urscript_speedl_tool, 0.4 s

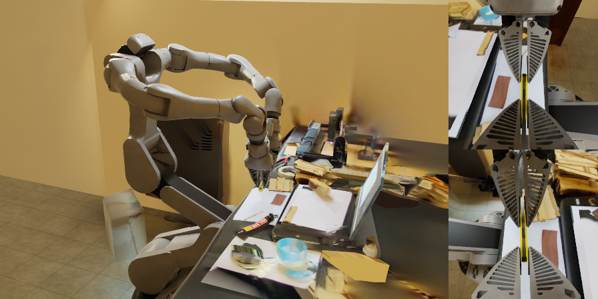R 144 749 1661, 11 91 41, 96 1 -29, 15. L 162 745 1726, -14 82 -56, -97 1 25, 12. Camera 818, 0 34 94, 100 0 0

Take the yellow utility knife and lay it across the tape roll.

speedl(in_tool([-0.007, 0.000, -0.027, 0.00, 0.00, 0.00]), a=5) # right
rq_move(174) # right
speedl(in_tool([-0.016, -0.005, -0.007, 0.00, 0.00, -0.01]), a=5) # left
rq_move(252) # left
